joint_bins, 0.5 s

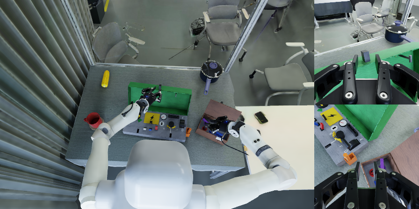R joints -73 -71 97 -93 14 -22 24, 427 -323 223, 45 46 -76, 71 -70 0, 30. L joints -60 9 -71 -57 -24 17 -13, 638 4 238, 82 -43 -37, -46 -89 0, 38. Camera -22 -19 1273, 47 2 -88, 5 -100 1

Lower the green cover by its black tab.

128 128 128 128 128 128 128 88 114 82 129 231 130 75 150 0
